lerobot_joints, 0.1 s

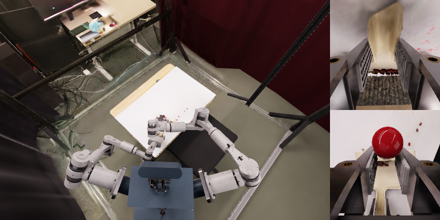R joints -15 110 31 -79 19 116 99, 435 16 214, 66 -17 -73, -24 -97 0, 21. L joints 41 98 -6 -97 -3 92 83, 378 44 26, 63 -16 -76, 24 97 0, 25. Camera -102 -26 1373, 46 3 -89, 3 -100 -1
{"right_j1.pos": -15.1, "right_j2.pos": 109.9, "right_j3.pos": 31.1, "right_j4.pos": -78.8, "right_j5.pos": 18.5, "right_j6.pos": 115.5, "right_j7.pos": 99.0, "right_grip.pos": 26, "left_j1.pos": 41.1, "left_j2.pos": 98.3, "left_j3.pos": -5.8, "left_j4.pos": -96.9, "left_j5.pos": -3.0, "left_j6.pos": 91.8, "left_j7.pos": 82.7, "left_grip.pos": 31}

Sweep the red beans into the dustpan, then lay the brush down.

{"right_j1.pos": -13.1, "right_j2.pos": 109.6, "right_j3.pos": 31.1, "right_j4.pos": -79.0, "right_j5.pos": 20.8, "right_j6.pos": 116.3, "right_j7.pos": 99.9, "right_grip.pos": 0, "left_j1.pos": 41.1, "left_j2.pos": 98.3, "left_j3.pos": -5.8, "left_j4.pos": -96.9, "left_j5.pos": -3.0, "left_j6.pos": 91.8, "left_j7.pos": 82.6, "left_grip.pos": 0}
